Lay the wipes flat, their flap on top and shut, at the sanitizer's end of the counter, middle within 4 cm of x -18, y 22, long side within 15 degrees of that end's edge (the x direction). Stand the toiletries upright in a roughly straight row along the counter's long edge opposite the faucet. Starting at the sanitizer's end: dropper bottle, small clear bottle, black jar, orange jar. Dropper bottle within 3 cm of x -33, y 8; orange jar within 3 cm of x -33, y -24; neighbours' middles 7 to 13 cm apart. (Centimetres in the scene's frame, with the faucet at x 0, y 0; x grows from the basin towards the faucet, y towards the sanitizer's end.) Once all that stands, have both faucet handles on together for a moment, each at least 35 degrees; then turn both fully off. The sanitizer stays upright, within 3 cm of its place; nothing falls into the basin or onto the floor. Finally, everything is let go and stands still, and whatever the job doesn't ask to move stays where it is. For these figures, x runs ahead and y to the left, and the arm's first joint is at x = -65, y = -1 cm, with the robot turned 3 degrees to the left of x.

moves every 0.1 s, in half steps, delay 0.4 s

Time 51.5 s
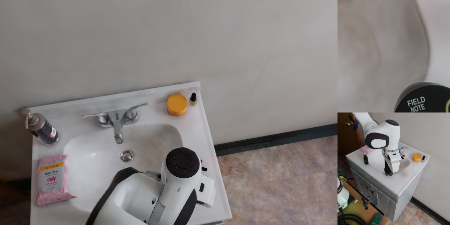C563 R504727289497600498595502469071e477584211

R486526517
R485518519
R483516514
R483516514
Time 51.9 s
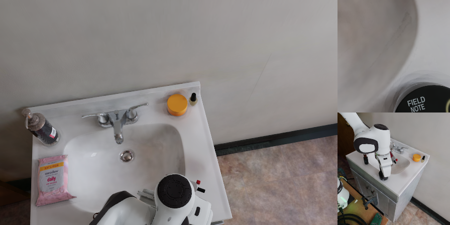C563 R504731279501600500594499466071e472584205

R485516513
R485516513
R485516513
R485516513
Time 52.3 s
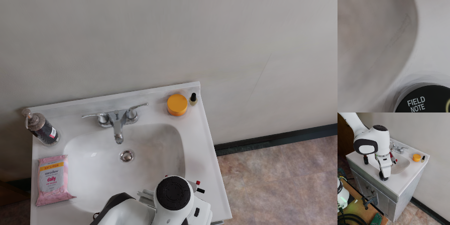C563 R504731280501600501594499466071e473584207

R485516513497502503515
R485516513497502503515
R485516513497500503512
R488512513
R493504514
R499498511
R501496507
